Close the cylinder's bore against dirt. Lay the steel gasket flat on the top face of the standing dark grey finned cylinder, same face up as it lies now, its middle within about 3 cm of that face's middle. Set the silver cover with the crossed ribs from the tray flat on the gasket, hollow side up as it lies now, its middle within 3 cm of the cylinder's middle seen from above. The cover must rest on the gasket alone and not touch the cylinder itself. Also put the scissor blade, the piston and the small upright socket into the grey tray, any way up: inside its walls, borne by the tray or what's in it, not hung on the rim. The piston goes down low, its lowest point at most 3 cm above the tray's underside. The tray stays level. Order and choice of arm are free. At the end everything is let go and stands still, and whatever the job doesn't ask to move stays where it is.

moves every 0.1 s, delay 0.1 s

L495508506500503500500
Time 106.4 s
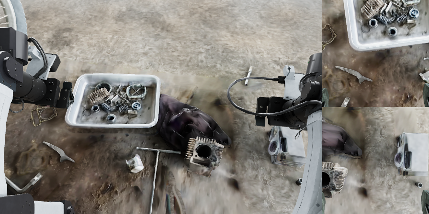C554 R574634338504590544599501488098 L427634354505589544599500488098

L490515512501506500500
L486525519501511500500
L485529521501515499500
L487532522501519499500
L489532522502521499500
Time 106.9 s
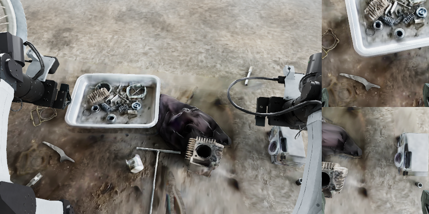C554 R574634338504590544599501488098 L421642361508589544598501481098

L491531522502523499500
L491531522503524499500
L492532522503525498500
L492532522503526498500
L492532522503527498500
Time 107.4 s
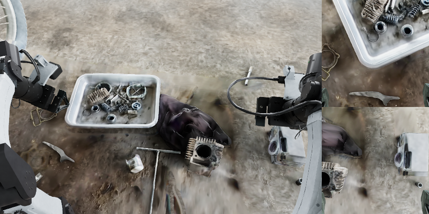C554 R574634338504590544599501488098 L415657370518590541591501458098

L491531523504527498500
L490528524506527498500
L488524527507527498500
L485519530509526499500
L483518530509526499500
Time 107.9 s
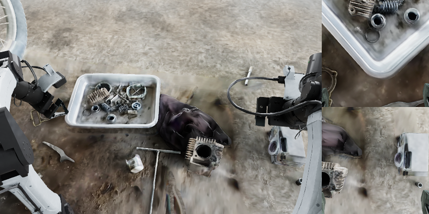C554 R574634338504590544599501488098 L410674378532590530574496433098

L481519528508525498500
L479519527507525498500
L477520526507523498500
L476518525508522498500
L483510519508516498500
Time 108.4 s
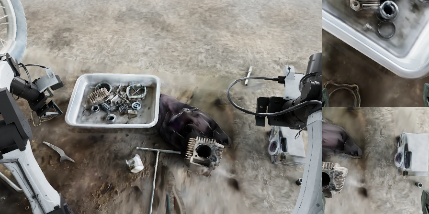C554 R574634338504590544599501488098 L402686387541589520553495415098

L484508517508514498500
L485505515507512498500
L484507516507511498500
L486508512505509498500
L488506510505507498500
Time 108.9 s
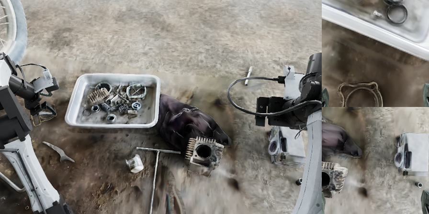C554 R574634338504590544599501488098 L396692391544588515539496408098

L490504509505506498500
L490504507505504498500
L491504506504504498500
L492504505504503498500
L492504506504503498500
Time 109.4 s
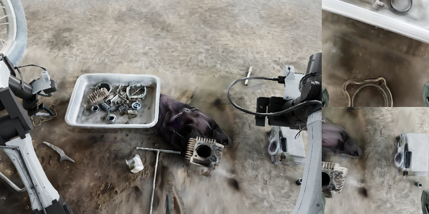C554 R574634338504590544599501488098 L393695393546588513533497406098

L492504506504503498500
L493502505504502498500
L495500504503501498500
L497497504503501498500
L497497504503500498500
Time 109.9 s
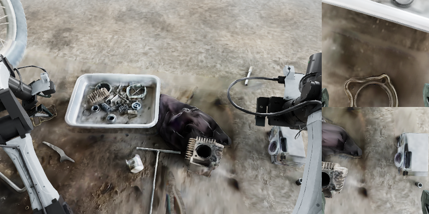C554 R574634338504590544599501488098 L391697393546588512530497405098

L497498504503500498500
L497499503503500498500
L498498503503500498500
L499498502
L500499502
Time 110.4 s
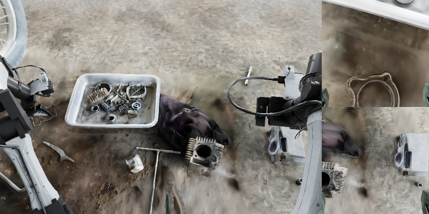C554 R574634338504590544599501488098 L390696394547587514530499405098

hold
hold
hold
hold
L495509501500499500500
L490516502500498500500
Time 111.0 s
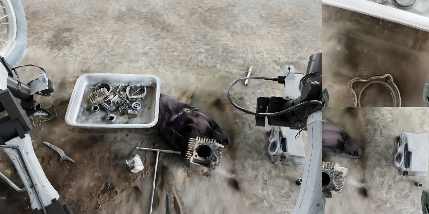C554 R574634338504590544599501488098 L390696394548586514530499405098

L491515501
L491515500499498500500
L492512500500498501500
L493513500
L495511498
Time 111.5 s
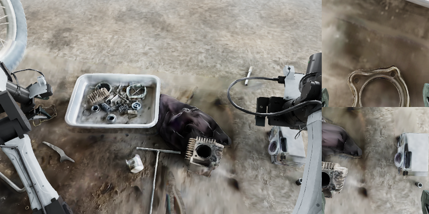C554 R574634338504590544599501488098 L387702395548586516532500405098

L498514494
L499515493497499499500
L499515493
L500513493
L500513494
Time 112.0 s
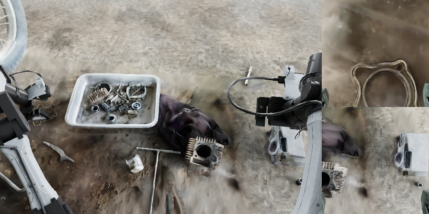C554 R574634338504590544599501488098 L385704395547587518533501406098

L500513494
L500513493
L501511493
L502509494
L502508494
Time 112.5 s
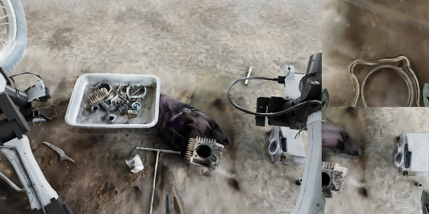C554 R574634338504590544599501488098 L384706395547586518534501406098

L502508494
L503508494
L503508494
L502506495
L501505496
L501505496
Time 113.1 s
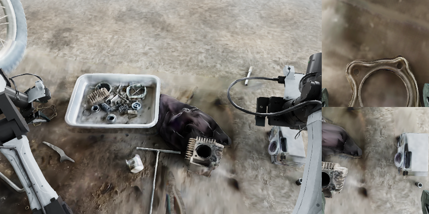C554 R574634338504590544599501488098 L384707394549585518534500406098

L501505496
L501505496
L500505496
L500505497
L500505497498501502500
L500505497
L500505497498501502500
L500505496498501502500
L500505497498501502495
L500505497498501502495
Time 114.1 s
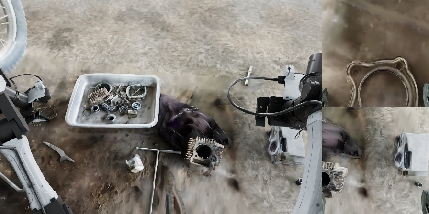C554 R574634338504590544599501488098 L384707394549585518534500406097

L500505497498501502494
L500505497498501502494
L500505497498501502494
L499505497498501502494
L499504498498501502494
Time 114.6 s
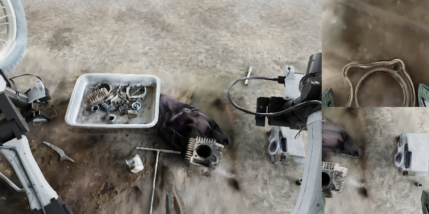C554 R574634338504590544599501488098 L385707394549585518534500406087

L499504498498501502494
L499504498498501502495
L499504498498501502495
L498500500499501503507
L497496501500501504500
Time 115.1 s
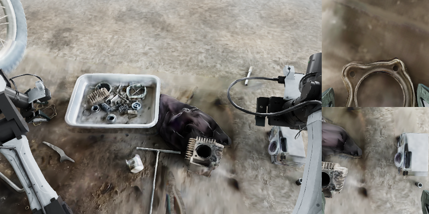C554 R574634338504590544599501488098 L385707394550585518534500406086

L494489503502500505500
L492482506504500506500
L491472509506500508500
L489462512509500509500
L489463512509500509500
L492464512509500506500
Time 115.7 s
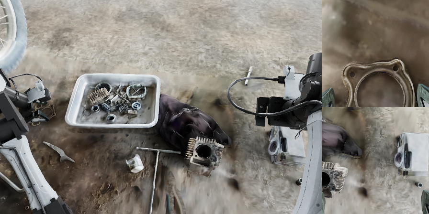C554 R574634338504590544599501488098 L383707394546587518534501406086

L495464512509500504500
L496464513509500504500
L496465514509500504500
L497465513509500503500
L498468511508500502500
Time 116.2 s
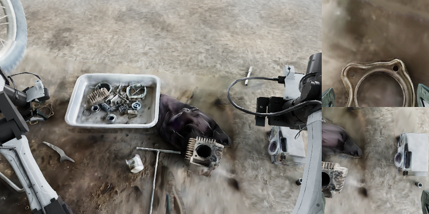C554 R574634338504590544599501488098 L382705395543588519534504406086

L500477507506500501500
L502489503503500499500
L504499501
L503503500
L503504500
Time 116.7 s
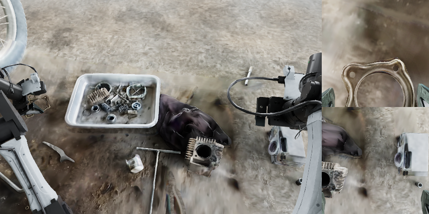C554 R574634338504590544599501488098 L381697397540588525533511406086

L502504500
L501504500
L501504499
L500504499
L501504499
L501504499
L500504499
L510498497
L518492494
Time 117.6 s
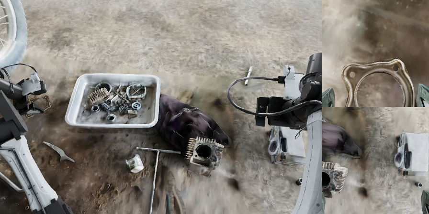C554 R574634338504590544599501488098 L381697397541587525533511406086

L528482491499499499500
L531466494
L532458494502497501500
L533460493501496501500
L535468490500495500500
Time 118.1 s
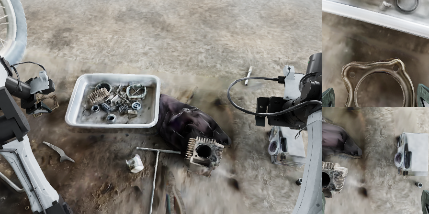C554 R574634338504590544599501488098 L393690394543587523531509405086

L536474488499495499500
L537478485498495499500
L537479485499495499500
L538481484499495500500
L538483484499495499500
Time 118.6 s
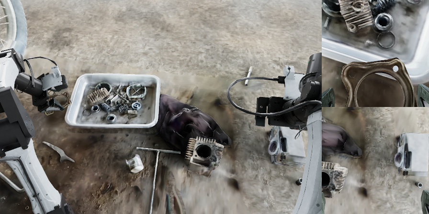C554 R574634338504590544599501488098 L409682390543587523532509406086

L539486483498494499500
L538488482498494500500
L538490482498494500500
L537490482498494500500
L536492481497494500500
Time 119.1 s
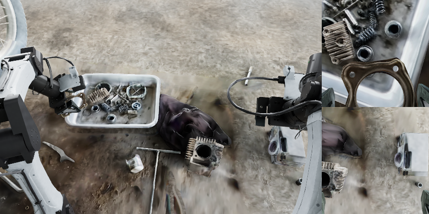C554 R574634338504590544599501488098 L426677384544587523532508406086

L536494481497493501500
L535496481497493501500
L535497481497493501500
L534498481497492501500
L534499481497492502500
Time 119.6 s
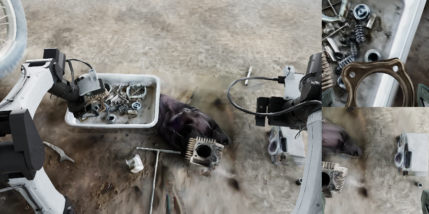C554 R574634338504590544599501488098 L444674378545586522533507406086

L533499481497492502500
L532500482497492502500
L532501482497492501500
L532501482498492501500
L532501482498491502500
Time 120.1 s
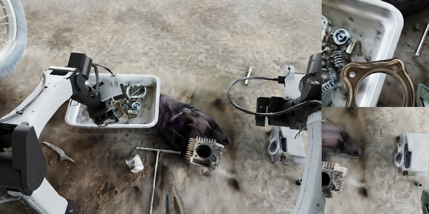C554 R574634338504590544599501488098 L462673371546586521534505406086

L531501483498491502500
L531502484498491502500
L530503484498491502500
L530503484498491502500
L530503485499490502500
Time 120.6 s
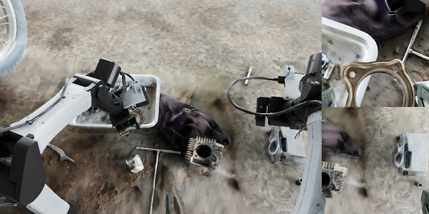C554 R574634338504590544599501488098 L479673363546587520535503406086

L530503486499490502500
L529503486499490501500
L529504487499490501500
L530505489499490502500
L531506489499491502500
